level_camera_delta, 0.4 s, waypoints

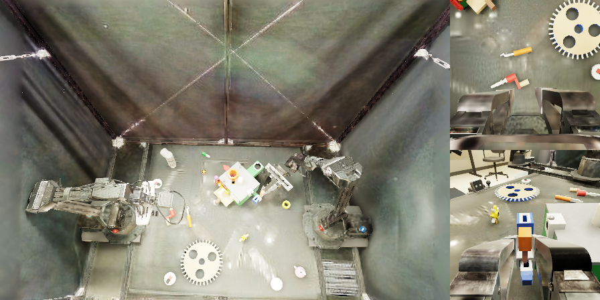R 187 1135 352, -73 25 -64, -66 1 75, 14. L -249 976 231, 29 96 -1, -2 0 -100, 24. Camera 1250, 1 90 44, 100 -1 0

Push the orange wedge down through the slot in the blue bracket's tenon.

R502502494501499501486 L500500500500500500499
